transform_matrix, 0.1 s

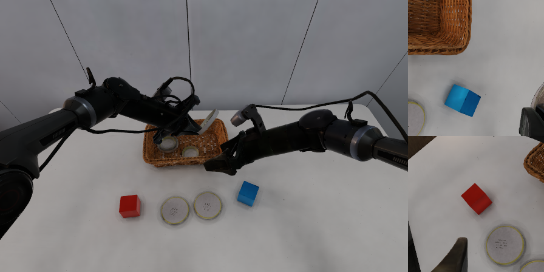R 316 -34 241, 17 81 -56, 77 -46 -44, 99. L 399 18 245, 17 -73 -67, 14 -65 75, 3. Camera 5 16 688, 64 -3 -77, -5 -100 0
right matrix: 0.616 0.770 0.168 0.316 0.359 -0.464 0.810 -0.034 0.701 -0.438 -0.562 0.241; gripper: 0.099
left matrix: 0.977 0.138 0.165 0.399 0.215 -0.652 -0.727 0.018 0.008 0.745 -0.667 0.245; gripper: 0.003

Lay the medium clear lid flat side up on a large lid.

right matrix: 0.591 0.781 0.202 0.317 0.227 -0.401 0.888 -0.040 0.774 -0.479 -0.414 0.298; gripper: 0.100
left matrix: 0.962 0.210 0.174 0.375 0.256 -0.480 -0.839 0.013 -0.093 0.852 -0.516 0.298; gripper: 0.000
